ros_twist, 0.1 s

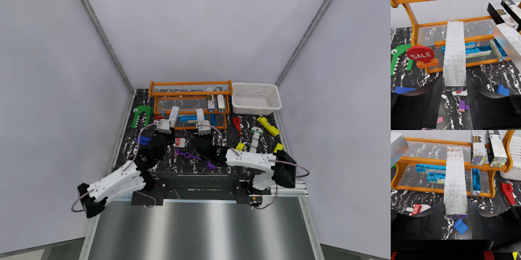R 259 -5 231, 97 11 -23, 13 -99 8, 41. L 254 174 256, 97 -13 -19, -13 -99 -2, 41. Camera -152 17 975, 49 2 -87, 3 -100 -1

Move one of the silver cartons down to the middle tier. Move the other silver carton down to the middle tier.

right_twist: {linear: {x: -0.002, y: 0.007, z: -0.024}, angular: {x: 0.02, y: 0.03, z: -0.04}}
right_gripper: {position: 0.000}
left_twist: {linear: {x: -0.007, y: -0.001, z: -0.022}, angular: {x: -0.02, y: 0.01, z: 0.02}}
left_gripper: {position: 0.000}
